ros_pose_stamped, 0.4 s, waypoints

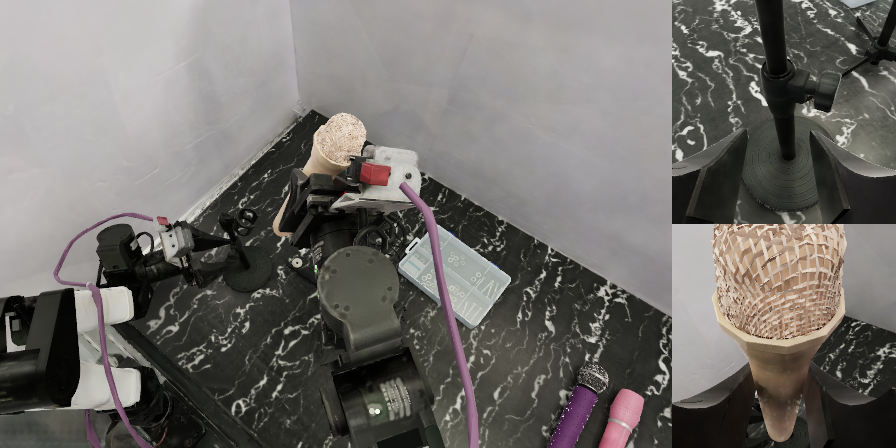R 353 183 470, 69 72 6, 69 -62 -38, 33. L 296 383 102, 87 -49 -11, -50 -87 -8, 48. Camera 149 -3 853, 39 29 -87, 61 -79 0
right_pose: {position: {x: 0.3526, y: 0.1833, z: 0.4698}, orientation: {x: -0.669, y: -0.145, z: -0.601, w: 0.412}}
right_gripper: {position: 0.0334}
left_pose: {position: {x: 0.2956, y: 0.3835, z: 0.1021}, orientation: {x: 0.713, y: -0.216, z: 0.651, w: 0.144}}
left_gripper: {position: 0.0477}

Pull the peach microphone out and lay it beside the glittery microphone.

right_pose: {position: {x: 0.3961, y: 0.0354, z: 0.3937}, orientation: {x: -0.846, y: -0.106, z: -0.422, w: 0.308}}
right_gripper: {position: 0.0000}
left_pose: {position: {x: 0.2490, y: 0.3867, z: 0.1340}, orientation: {x: 0.732, y: -0.186, z: 0.641, w: 0.141}}
left_gripper: {position: 0.0481}
